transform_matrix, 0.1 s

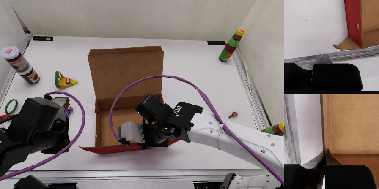R 164 -57 77, -4 37 -93, 100 10 0, 2. L 153 217 130, 43 -16 -89, -9 -99 14, 0. Camera -1 5 702, 51 -4 -86, -2 -100 4
right matrix: -0.090 0.995 -0.041 0.164 0.923 0.099 0.371 -0.057 0.373 -0.005 -0.928 0.077; gripper: 0.002
left matrix: 0.900 -0.086 0.427 0.153 -0.017 -0.987 -0.163 0.217 0.435 0.139 -0.889 0.130; gripper: 0.000

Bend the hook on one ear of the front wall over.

right matrix: -0.079 0.996 -0.046 0.163 0.940 0.090 0.330 -0.061 0.333 -0.017 -0.943 0.074; gripper: 0.000
left matrix: 0.907 -0.111 0.407 0.149 -0.034 -0.981 -0.192 0.216 0.421 0.160 -0.893 0.122
